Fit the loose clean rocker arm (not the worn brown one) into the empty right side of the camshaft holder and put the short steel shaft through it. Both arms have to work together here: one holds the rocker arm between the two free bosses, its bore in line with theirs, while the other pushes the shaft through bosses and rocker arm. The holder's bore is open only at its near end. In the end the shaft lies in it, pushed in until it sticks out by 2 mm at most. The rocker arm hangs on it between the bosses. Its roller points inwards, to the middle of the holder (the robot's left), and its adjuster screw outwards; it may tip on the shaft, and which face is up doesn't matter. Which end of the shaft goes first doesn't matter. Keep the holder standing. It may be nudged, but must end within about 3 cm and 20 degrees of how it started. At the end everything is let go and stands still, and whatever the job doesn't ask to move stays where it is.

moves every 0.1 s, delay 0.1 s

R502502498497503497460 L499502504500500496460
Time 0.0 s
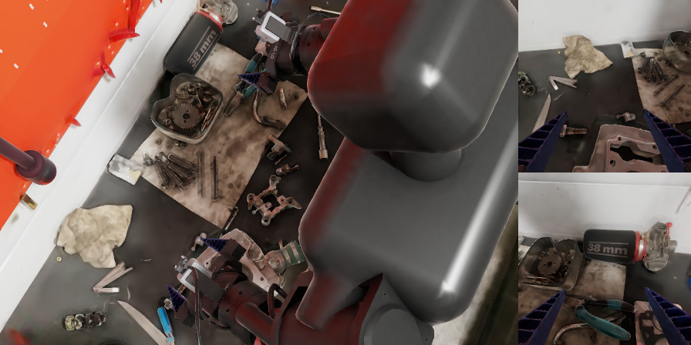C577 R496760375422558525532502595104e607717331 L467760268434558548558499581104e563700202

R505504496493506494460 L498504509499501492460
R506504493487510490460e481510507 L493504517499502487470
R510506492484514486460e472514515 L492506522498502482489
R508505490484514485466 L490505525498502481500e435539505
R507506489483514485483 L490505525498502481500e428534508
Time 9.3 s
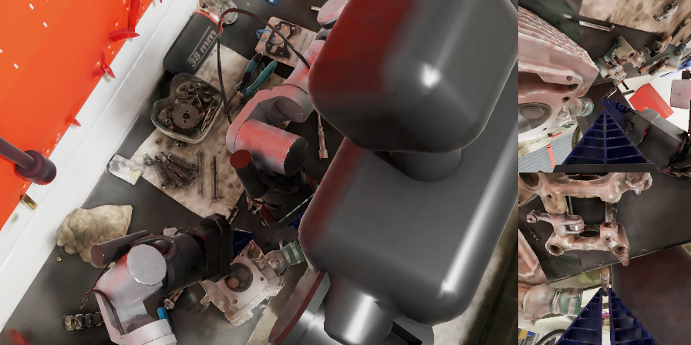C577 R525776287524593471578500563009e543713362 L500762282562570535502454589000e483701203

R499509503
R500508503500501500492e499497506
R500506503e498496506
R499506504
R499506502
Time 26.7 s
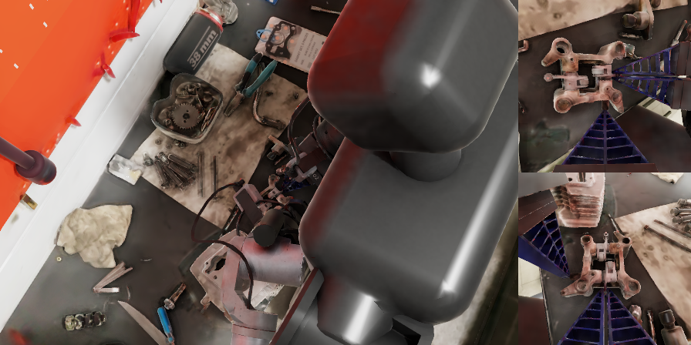C577 R515783307442567453437500577006e575699391 L519780296517588545569457558000e497710201

L497501503503499501500
L496501503503499501500
L496501504503500501500
L496501504503500501500
L497501502
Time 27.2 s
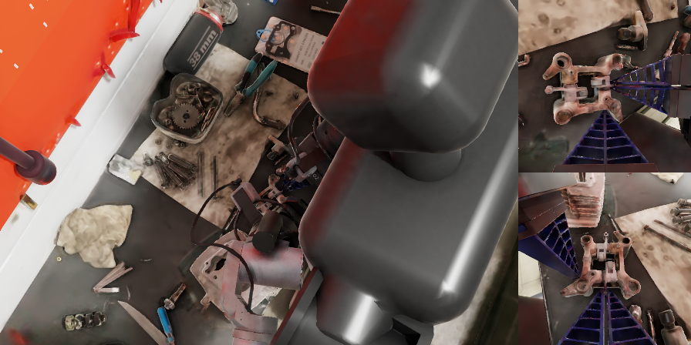C577 R515783307442567453437500577006e575699391 L517780299515585551569454555000e498709200

L497501502501499500500
L496501504502499501500
L496500504
L496500503
L496500502
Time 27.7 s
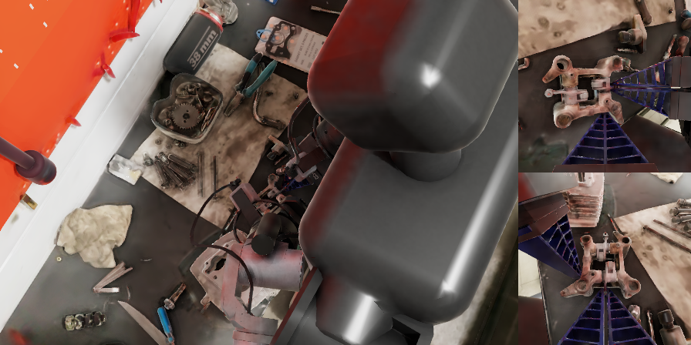C577 R515783307442567453437499577006e575699391 L517781299515584552569453555000e498709200

L496500502
L496500502
L496500502
L496500502
L496500502
L496500502
L496500502
L496500502
L496500502
L496500502
L496500502
L497499501
L498498499
R500500500500500500514 L498499499
R500500500500500500506 L498499501
L499499501
R499501502
R499501502
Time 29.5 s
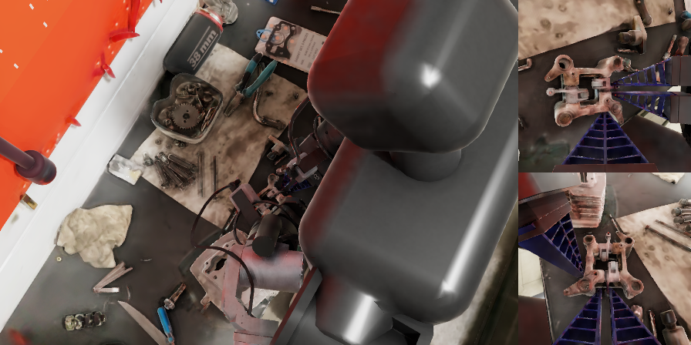C577 R515783306443567453436500577012e575698392 L517780299514584553570454555000e498709199

R499500501
R499500501
R501497504 L499496499
R504494506 L498491497500500499500
R509487509 L496485492499501497500
R513483510 L493480490498501495500
R513482510 L491480491498501495500
